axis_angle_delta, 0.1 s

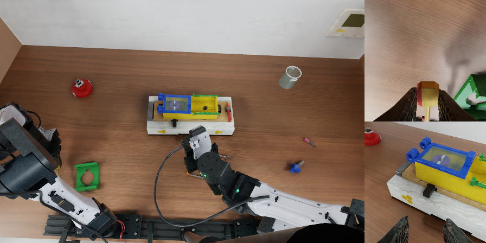R 243 6 165, 81 46 -37, 49 -87 0, 29. L 188 454 47, -26 -13 -96, 34 -94 4, 18. Camera -32 33 836, 45 0 -89, 3 -100 2

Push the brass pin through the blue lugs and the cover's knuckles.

right position: 0.0 0.0 0.0; rotation: -0.10 0.67 0.73 0.1; gripper: 3.0
left position: 0.6 0.4 1.3; rotation: 0.74 -0.67 0.00 3.0; gripper: 0.1
